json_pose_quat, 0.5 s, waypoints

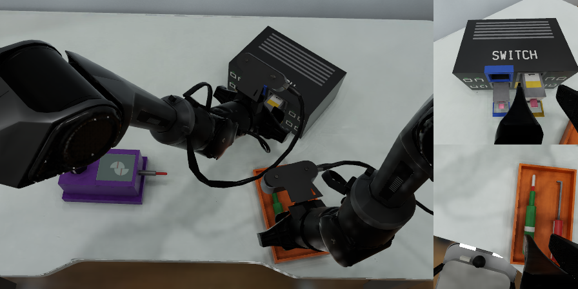R 204 -129 65, 36 13 -93, 27 -96 -3, 27. L 410 -100 100, 59 -51 -62, -65 -76 1, 45. Camera 1 0 707, 48 -1 -88, 0 -100 1
{"right": {"position": [0.204, -0.129, 0.065], "rotation": [0.040, -0.972, -0.132, -0.188], "gripper": 0.027}, "left": {"position": [0.410, -0.100, 0.100], "rotation": [0.152, 0.847, -0.308, 0.406], "gripper": 0.045}}

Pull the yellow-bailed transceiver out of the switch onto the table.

{"right": {"position": [0.203, -0.129, 0.065], "rotation": [0.040, -0.973, -0.131, -0.187], "gripper": 0.028}, "left": {"position": [0.425, -0.109, 0.075], "rotation": [0.145, 0.852, -0.307, 0.399], "gripper": 0.040}}
